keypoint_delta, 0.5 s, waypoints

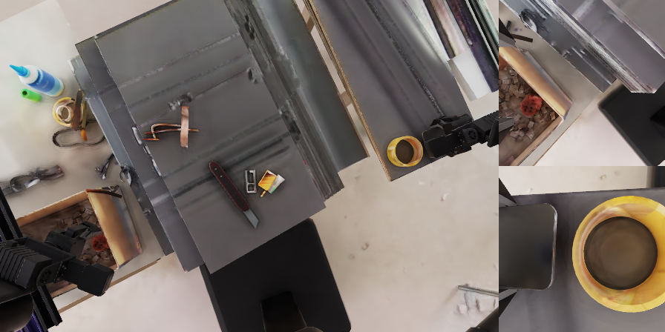R 592 1033 122, 0 100 0, -40 0 92, 74. L -332 808 -149, 12 99 -4, -35 0 -94, 70. Camera 1133, 3 100 4, 100 -3 0

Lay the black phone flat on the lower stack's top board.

R501506499494500515508501485 L500500500498500496501500504
